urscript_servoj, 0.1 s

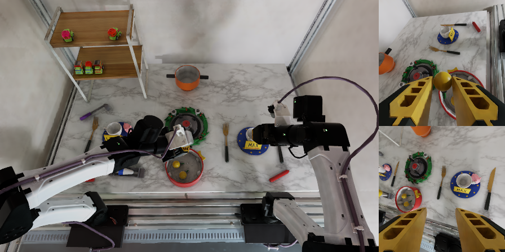R joints -1 55 61 -68 -19 -4, 219 -261 227, 45 31 -84, 16 -95 -26, 46. L joints -48 70 43 -8 12 25, 210 -3 184, 34 -75 -56, -94 -27 -22, 29. Camera -109 -6 850, 50 -1 -86, -1 -100 1
servoj([-0.0256, 0.9643, 1.0648, -1.1847, -0.3322, -0.0636]) # right
rq_move(128) # right
servoj([-0.8459, 1.2253, 0.7524, -0.1436, 0.2140, 0.4420]) # left
rq_move(176) # left

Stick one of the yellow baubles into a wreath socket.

servoj([0.1291, 1.1403, 1.2160, -1.2509, -0.6732, -0.1346]) # right
rq_move(130) # right
servoj([-0.7627, 1.1012, 0.6851, 0.0295, 0.3803, 0.7558]) # left
rq_move(193) # left
